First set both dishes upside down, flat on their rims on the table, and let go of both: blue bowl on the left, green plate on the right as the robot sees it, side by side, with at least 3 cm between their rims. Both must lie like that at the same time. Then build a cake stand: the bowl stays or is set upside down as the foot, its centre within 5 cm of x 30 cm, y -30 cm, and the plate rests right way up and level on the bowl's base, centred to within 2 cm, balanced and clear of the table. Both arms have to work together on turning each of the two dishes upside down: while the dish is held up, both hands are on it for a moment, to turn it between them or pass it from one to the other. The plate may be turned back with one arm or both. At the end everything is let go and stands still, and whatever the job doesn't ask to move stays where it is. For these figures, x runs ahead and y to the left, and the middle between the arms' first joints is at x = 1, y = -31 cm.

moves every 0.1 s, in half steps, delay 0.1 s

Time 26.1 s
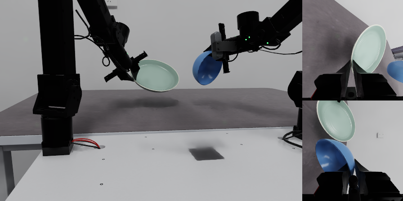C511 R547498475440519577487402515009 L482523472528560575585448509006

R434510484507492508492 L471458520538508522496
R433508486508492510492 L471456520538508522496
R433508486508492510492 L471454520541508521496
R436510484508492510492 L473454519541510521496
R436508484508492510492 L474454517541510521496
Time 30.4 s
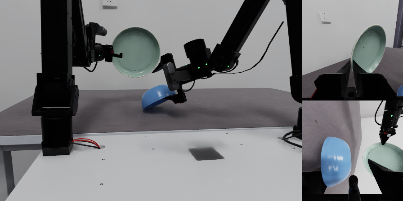C511 R503527459426539554467408522092 L461498484536491593593513466006

R510552492471500461500
R512560490471500461500
R515568487471498461500
R529550478479498473500
R539524469488498487500
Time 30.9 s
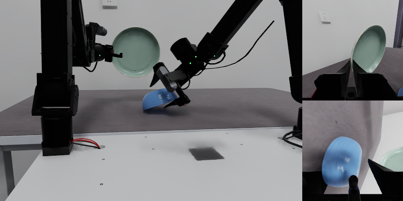C511 R505538458441568544444427539092 L461498484536491593593513466006

R542508464
R540502464
R540500464
R538498465
R528456473
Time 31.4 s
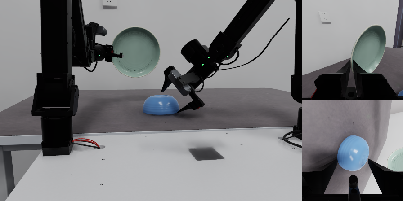C511 R515541451444571542442430541092 L461498484536491593593513466006

R521416478
R515394487495502503500
R517400489491504502500
R515412507482508508500
R510416522477512513500
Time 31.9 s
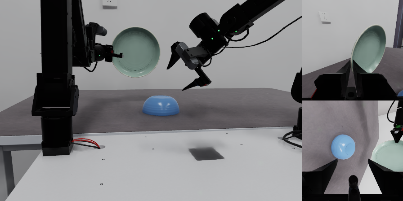C511 R518518450441568543447427543092 L461498484536491593593513466006

R504426531475516519500
R497434534473516523500
R494442538472516525500
R492440539472518525500
R492440539472518525500
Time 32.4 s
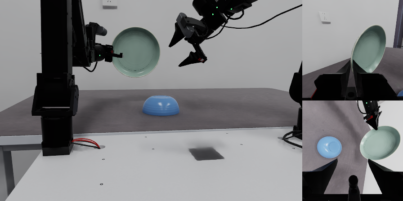C511 R518499461435564542469428562092 L461498484536491593593513466006

R492440539472518525500
R492442539472518525500
R492442539472516525500
R489442543472518525500
R487444544472518525500
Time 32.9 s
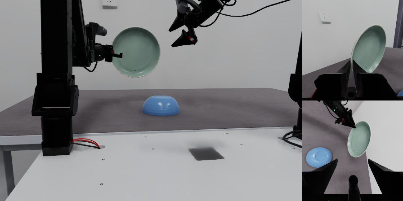C511 R516483474430557543496437577092 L461498484536491593593513466006

R481466533477512520500
R481488523483506513500
R481498514488504508500
R485498511491502506500
R488494508493502505500
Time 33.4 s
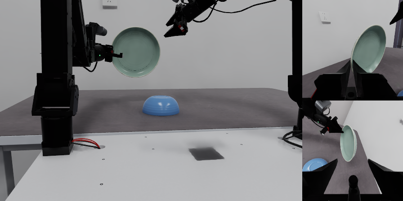C511 R511477483427553543512447584092 L461498484536491593593513466006

R489496506495500503500
R491498506495500503500
R491498506495500503500
R491498506495502503500
R493498503
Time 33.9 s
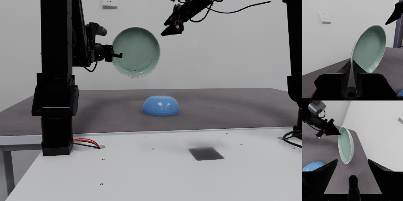C511 R509476486427552544516450585092 L461498484536491593593513466006

R496500499
hold
hold
hold
hold
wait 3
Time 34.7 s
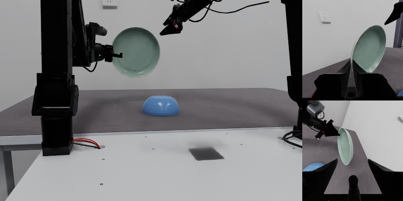C511 R509476486427552544517451586092 L461498484536491593593513466006

hold
hold
R483504504498502498460
R468508507497506495460
R460522516495508495468
R465526521495508495488
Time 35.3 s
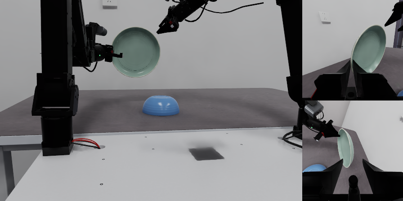C511 R504477487428553544516451586054 L461498484536491593593513466006

R471524522497506497500
R483514513
R487510512
R485508513
R485510515
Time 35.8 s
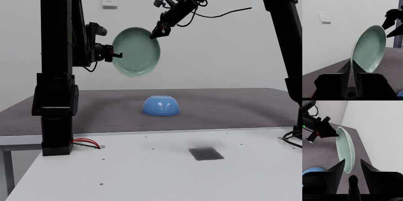C511 R498481490430556544517453586047 L461498484536491593593513466006

R487508512
R489504512
R489504512
R489506512
R490508510
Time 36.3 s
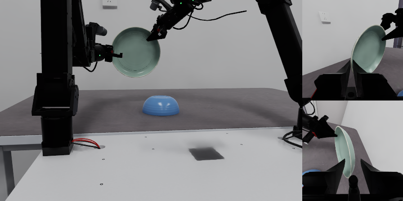C511 R495484492430556544517453587047 L461498484536491593593513466006

R492504507
R497500505
R499498506
R501498504
R501498504
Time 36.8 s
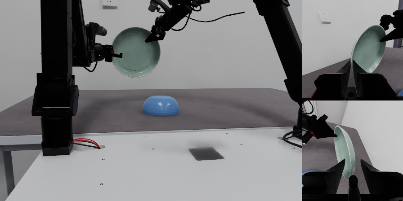C511 R494485493430556544517453586047 L461498484536491593593513466006

hold
hold
hold
R500500502500500500460
R500500502500500500460
R500500500500500500469
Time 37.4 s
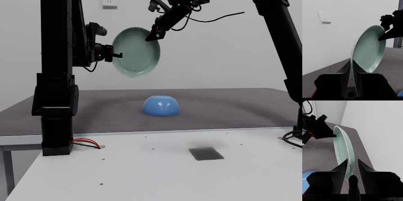C511 R494484493430556545518453586022 L461498484536491593593513466006

R502500500500502500488
R502500500500500498489
R502500500500500498489
R502502498500500498489
hold
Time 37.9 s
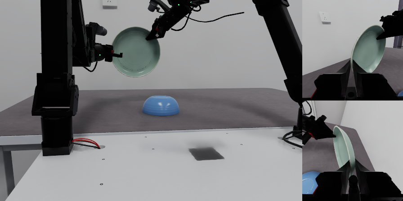C511 R494484493430555545519453586012 L461498484535491593593513466006

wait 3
L500500500500500500528
L500500500500500500528
L496500501500496500519
R494488501
R494488501
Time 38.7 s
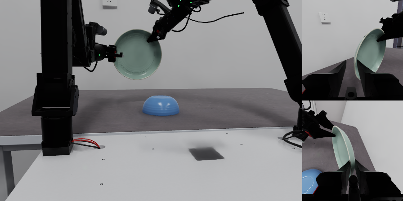C511 R495486493432558545517453586011 L461497484536490593593513466032

R494488501
R496490501
R498494500 L495506476498502500500
L487508454
R520506494508496500490 L496518440489510502500
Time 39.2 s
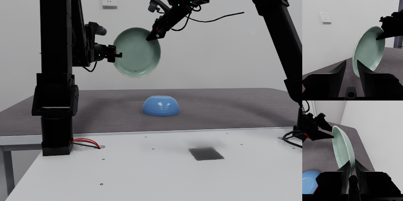C511 R494485493431556545518453586011 L460498481535491593593513466032

R542512486517494497490 L512526435481516504500
R561510484526492493490 L534532464474522505500
R568504486532490495490 L544534493474522505500
R556504487528490496490 L542528505479518504500
R556506487528490494490 L543522507478516506500
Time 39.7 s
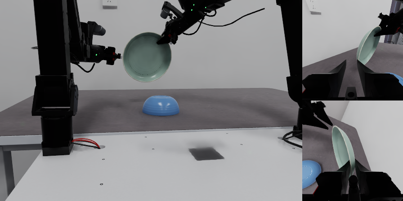C511 R506488489430552549512441580011 L464503473546505589588509454032

R561510482530490494490 L548522512476518505500
R556508485526490493490 L543522511481516504500
R556506485528490494490 L543524511479518504500
R561508480530488494490 L548524514478520506500
R555508483526490493490 L543520511481518504500
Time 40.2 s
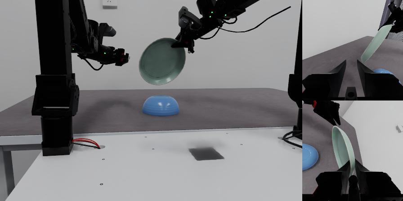C511 R520491485428545553503426567011 L474507476556521580582504442032

R556506485528490494490 L543524509479518504500
R563510481530490494490 L548522512477520503500
R557512483526492493490 L545520510481518504500
R555510483528490494490 L543522507481518504500
R562512478530488492490 L547524510479518504500
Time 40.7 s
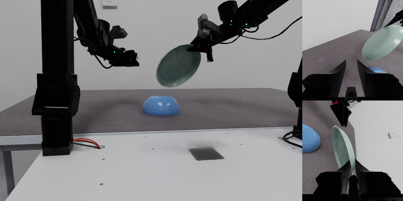C511 R534494481426537556496414551011 L484511480564535568573496432032

R555510481526490493490 L543520509479518504500
R553512481526490493490 L543520507479518504500
R560518478528488492490 L547520510479520504500
R556518479524490493490 L545520508479518502500
R549528480524490493490 L525514499487512501500
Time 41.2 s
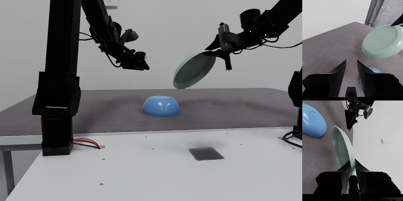C511 R549498476423528558489406532011 L494515484570548552565487425032

R547538481524490493490 L509506496494506499500
R545542483522492494490 L504500499
R525524487515494495490 L504500499
R514524493509494496490
R509530494507496497490
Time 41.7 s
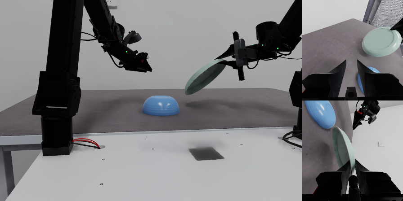C511 R558505473421522557484403516011 L496516483572550548563484424032

R511536494
R509528496
R507522497502498498490
R505520495
R505520495502500498490
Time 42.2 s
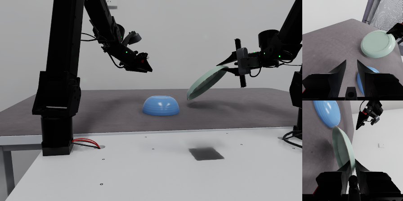C511 R560511472420521556484402513011 L496516483573550548562483423032

R507520495
R507520495
R505516495500498498490
R503512497
R503508497
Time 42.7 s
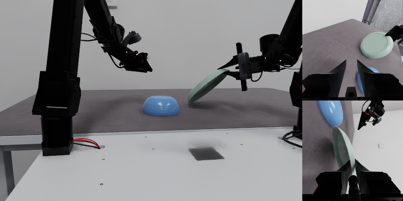C511 R561514472420520556483402511011 L496516483573550548562483423032

R503506497
R501506496
R501506496
R500506498
R500504498
hold
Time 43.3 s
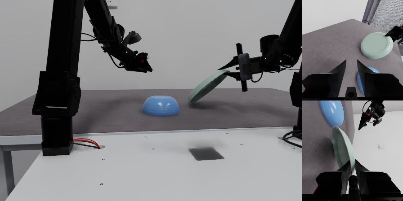C511 R561514472420521556483402511011 L496516483573550548562483423032

hold
hold
hold
R509514494494500491540 L500500500500500500468
R521528488490500481540 L500500500500500500468
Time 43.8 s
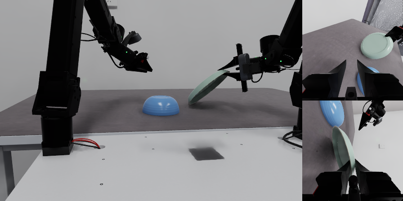C511 R561515471420522556482402512016 L496516483573550548562483423025

R521538486484500478540 L500500500500500500483
R517542485481500475540
R517542489481500475538
R516544491481502473523
R512546492481502473507 L512506502499502504500
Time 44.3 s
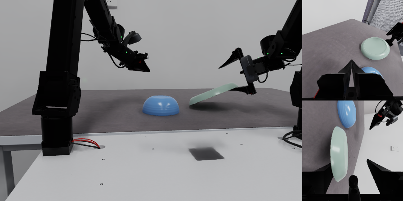C511 R565521469424539552467408521085 L496516483573550548562483423000

R508548493481500473500 L526512503497506505500
R505550497481500475500 L542524503492510509500
R504554499481500475500 L549534502490510510500
R505560497481502473500 L551538503487510512500
R507566495481502473500 L553536503487510514500
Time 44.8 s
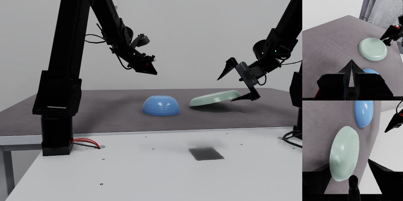C511 R567534468436562545448422535092 L505520485574554540556483419000

R519544488487500483500 L551536503489510514500
R528518482495500493500 L551536503489510514500
R534504476 L551538503489512512500
R531504470 L549538502487512512500
R531504468 L549538500487512514500
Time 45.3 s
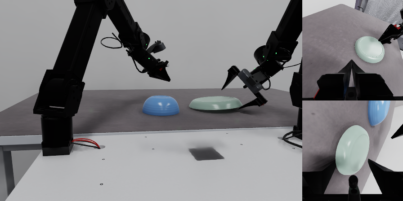C511 R573540465443571542442429540092 L518527487573562528549481415000

R529502467 L549538500489510514500
R515496479490496492500 L546536497489510514500
R499494487483498482500 L537532498489508512500
R497494495482500478500 L527528498490506510500
R502500492484502486500 L513522497494504507500
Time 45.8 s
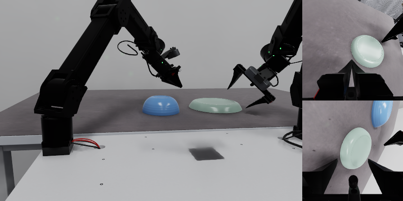C511 R577538462447576538436435541092 L530533488570569517543478412000

R502502492486502489500 L511520496494504507500
R499502494486502489500 L513516499494502507500
R499500496488502489500 L515518497494502507500
R501502494488502489500 L513518495494502507500
R501502494488502489500 L511518496494502507500
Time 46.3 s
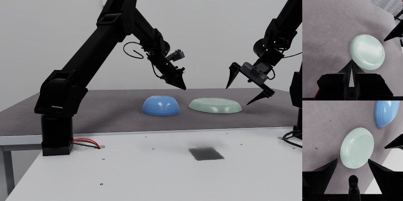C511 R576537462454583533431444546092 L534535489569572513541477411000

R501500494490502490500 L509518496494504507500
R501500494490502490500 L511518496494504507500
R501502494491502492500 L505516495495502505500
R501504494493502496500 L501514494
R502506492 L499510496
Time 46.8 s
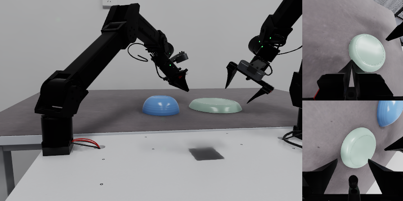C511 R576536462460587529428450548092 L536537489567573510539476411000

R501504494 L499510496
R501504496 L499510496
R501502496 L499510496
L499510496
L498508498
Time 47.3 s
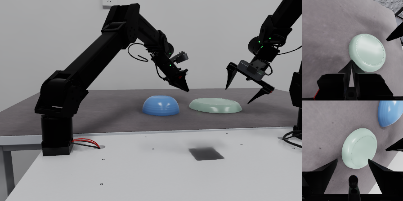C511 R576537461460588528428452550092 L536537489567574510539476411000

L498506498
hold
hold
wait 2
R497508505498500498500 L504510499
R492516510497500493500 L511520498
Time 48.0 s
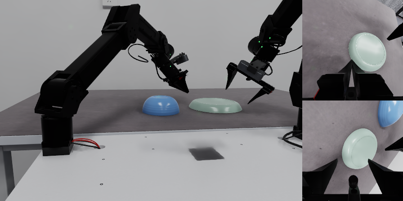C511 R576537461461588527428452550092 L536538488566574509539476411000

R489524514496500491500 L515530499
R491526514496500491500 L515534499
R493522513495500493500 L511532498
R496514509 L506518501
R496512507 L505512503
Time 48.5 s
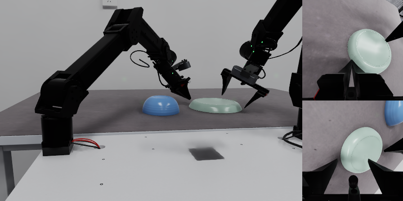C511 R574542463466591523425459551092 L539545487566575509539476411000

R497514505500502498500 L503514503
R497516503 L502518500
R500516502498500498500 L502520500
R500516502 L504518501
R497516503 L504516501
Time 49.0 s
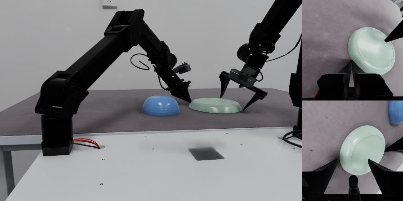C511 R574545464467592523424460552092 L539548487566574509539476411000

R497512503498500498500 L502512500
R500508500 L502506502
R500508498 L500506500
R501508496 L500506500
R501508496 L500506500
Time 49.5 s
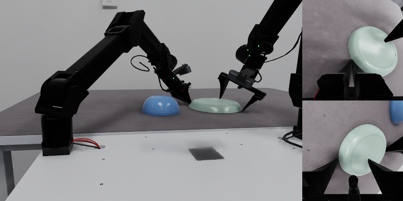C511 R573546465468592523424461552092 L539549487567574510539477411000

R500508498 L500506500
R500508498 L500506500
R500508498 L498506500
R501508496 L498504500
R501508496 L498504500
R500508498 L498504500
R500508498 L498504500
R501508496 L498504498
R501508496 L498504500
R500508498
R501508496
R501508496
R501506496 L512502490
R501504496 L525502481
R498504498 L534502473
R496504499 L540502466
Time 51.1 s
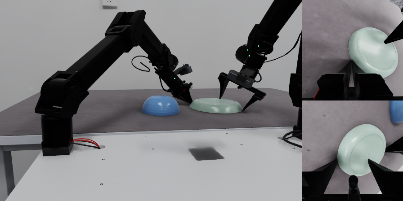C511 R573546465468592523424461552092 L541549487566574512540478411000

R491500504 L545502461
R486498507 L551502454495508497500
R480492508 L545502452493510494500
R477488511502498509500 L541502451491512494500
R477482511507496514500 L536502455489514494500
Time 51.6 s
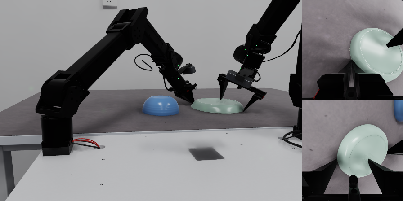C511 R574546465473594520423466555093 L543549488563575518546483413000

R479476514511496517500 L532502456487514493500
R479466512517494526500 L523502460487514493500
R479460512523494536500 L515502466488514491500
R481458510530494541500 L511502470488514491500
R484458509534492544500 L506502473489512494500
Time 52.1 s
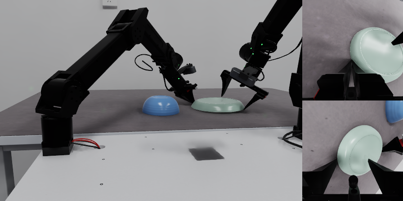C511 R574543464464589526428455553093 L543549488564575517544482412000

R483456511536492544500 L505502475491510496500
R481456512536492544500 L507502477491508496500
R481452512536492544500 L507502477491508496500
R483448511536490544500 L509502477493508496500
R489450506534492542500 L509502477492508498500
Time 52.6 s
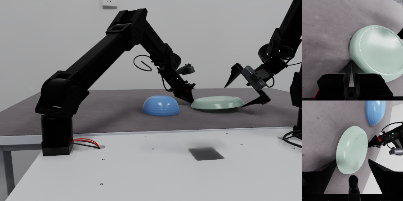C511 R574537464440567543446426540093 L542549488565574515542480412000

R493456503531494537500 L508502479492506498500
R495468503521496525500 L508502479494506499500
R496470501520496523500 L508502479494506499500
R498474500520498523500 L508502483496504499500
R498472500519498525500 L507502485
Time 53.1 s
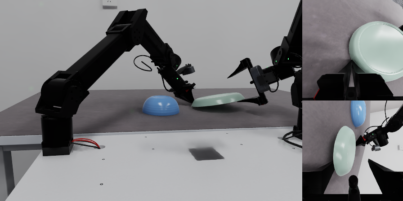C511 R573531465426543552465410525093 L543549486566574512541478411000

R498470500519498525500 L504502491
R500472498519498525500 L504502493
R500472498518496522500 L502502492
R500476500514496513500 L502502492
R498484500509498506500 L504502493
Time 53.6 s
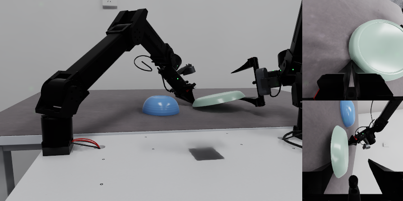C511 R574526464421523556481403514093 L543549486566574512540478411000

R498492498 L502502492
R498496498 L502502492
R498496498 L501502494
R498496498 L501502494
L501502496
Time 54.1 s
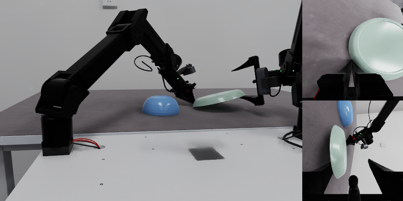C511 R574525465420521557483402511093 L544549485567574511540477411000

hold
hold
hold
R500492500500500500460 L478486497500500500540
R500486500502500502460 L456470497502498498540
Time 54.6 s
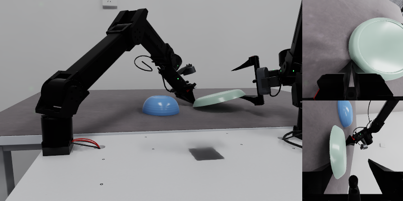C511 R574525464420520556483402511086 L544549485567574510539476411006

R500482500501500504460 L434458502507492497540
R502478500502500502460 L422450518515486497540
R502478500502500502460 L425440527520484494540
R502480502501500504471 L435430527525484489532
R500480502501500504488 L440424524530484486516
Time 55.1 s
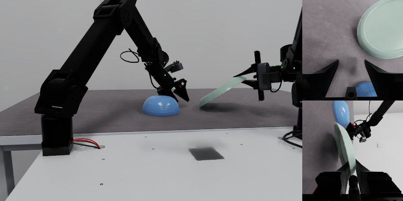C511 R574520464419518556484402509012 L530546480565575512544475414077

R500476502503500503489 L438424524532482484505
R500474500503500503489 L435424525532482484500
R500476500 L435424525532480486500
R500476502501500504490 L434422523530480486500
R501480506492500507490 L434422521530480486500
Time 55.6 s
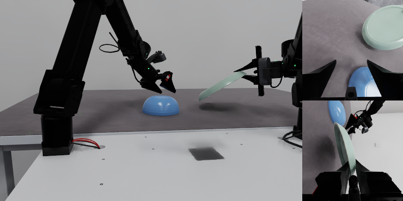C511 R574515464419515557487401507012 L513536478568567531554484417092

R500480508484502507490 L432424520530480486500
R500484508478502506490 L433424518532480486500
R498488510474504507490 L433422518532482486500
R499488512472506506490 L431420516532482486500
R499484512472506506490 L432420514530482486500
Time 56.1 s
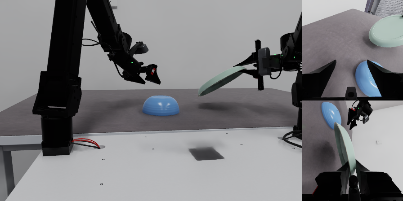C511 R573511466419518556492402521012 L497527477565557550565491424092

R499486512472506508490 L432422510530484486500
R496488509471508510490 L431424508529486488500
R496488509473508511490 L429424505529486488500
R496486509473508511490 L429428499524488491500
R496484509473508511490 L428432493522492492500
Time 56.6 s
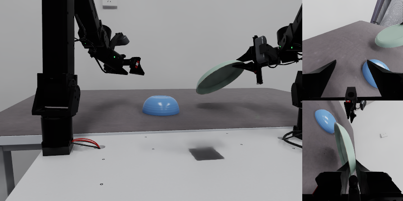C511 R573508468420524555501409541012 L481518476562546564574495432092

R494486509475506513490 L429436489520494494500
R492486509475508513490 L430442483517498497500
R491488506475508513490 L428446481515500499500
R491488506475508513490 L429450477514500501500
R491488506475508513490 L429450477514502501500
